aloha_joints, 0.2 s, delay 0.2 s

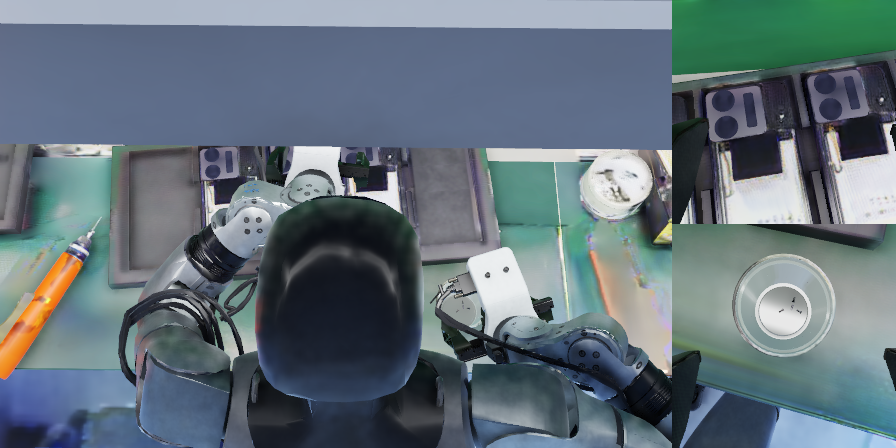R joints 7 -63 -5 -59 109 58 -54, 140 -151 106, 45 16 -88, 32 -95 -1, 81. L joints -49 24 -29 -20 -95 50 87, 321 42 136, 72 -6 -69, -8 -100 0, 81. Camera -97 8 1044, 34 1 -94, 4 -100 0
[-0.854, 0.420, -0.505, -0.345, -1.663, 0.866, 1.526, 0.99, 0.129, -1.095, -0.088, -1.035, 1.908, 1.012, -0.948, 0.99]

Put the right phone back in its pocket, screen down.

[-0.843, 0.422, -0.503, -0.346, -1.654, 0.864, 1.520, 1.00, 0.129, -1.095, -0.088, -1.035, 1.908, 1.012, -0.948, 1.00]
